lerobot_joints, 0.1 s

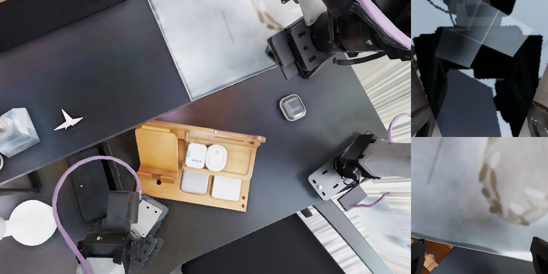R joints 15 74 91 -80 7 14, 270 -259 311, 47 0 -88, 0 -100 0, 90. L joints -36 85 37 -46 -4 27, 158 209 19, -2 10 -99, -90 -44 -3, 76. Camera 151 5 787, 14 -10 -99, -58 -81 0
{"right_j1.pos": 15.0, "right_j2.pos": 74.1, "right_j3.pos": 91.4, "right_j4.pos": -80.0, "right_j5.pos": 7.0, "right_j6.pos": 13.5, "right_grip.pos": 100, "left_j1.pos": -36.3, "left_j2.pos": 84.8, "left_j3.pos": 36.7, "left_j4.pos": -45.9, "left_j5.pos": -4.0, "left_j6.pos": 27.3, "left_grip.pos": 85}

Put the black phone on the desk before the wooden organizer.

{"right_j1.pos": 15.0, "right_j2.pos": 74.1, "right_j3.pos": 91.4, "right_j4.pos": -80.0, "right_j5.pos": 7.0, "right_j6.pos": 13.5, "right_grip.pos": 100, "left_j1.pos": -36.4, "left_j2.pos": 85.0, "left_j3.pos": 36.3, "left_j4.pos": -48.8, "left_j5.pos": -3.7, "left_j6.pos": 27.3, "left_grip.pos": 72}
